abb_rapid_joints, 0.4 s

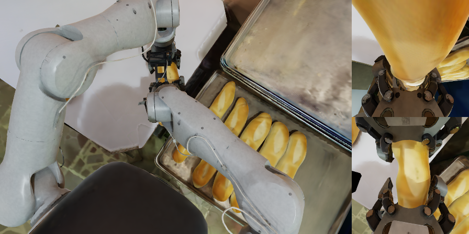R joints -151 98 155 -81 44 39 27, 447 187 124, 46 36 -81, 62 -78 0, 99. L joints 139 80 -103 -62 -99 37 -62, 500 231 112, -13 -10 -99, 62 -78 0, 86. Camera 208 -10 890, 20 13 -97, 56 -83 0
T_ROB_R: MoveAbsJ [-151.1,98.4,155.1,-81.1,43.7,38.9,26.7], vmax, fine, tool0;
T_ROB_R: g_MoveTo 99.2;
T_ROB_L: MoveAbsJ [139.1,80.0,-102.8,-62.4,-99.1,37.3,-62.1], vmax, fine, tool0;
T_ROB_L: g_MoveTo 85.8;

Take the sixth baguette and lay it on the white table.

T_ROB_R: MoveAbsJ [-142.7,91.4,157.3,-91.6,48.1,41.1,27.6], vmax, fine, tool0;
T_ROB_R: g_MoveTo 99.5;
T_ROB_L: MoveAbsJ [138.4,78.8,-101.9,-63.6,-96.8,34.1,-63.0], vmax, fine, tool0;
T_ROB_L: g_MoveTo 80.7;
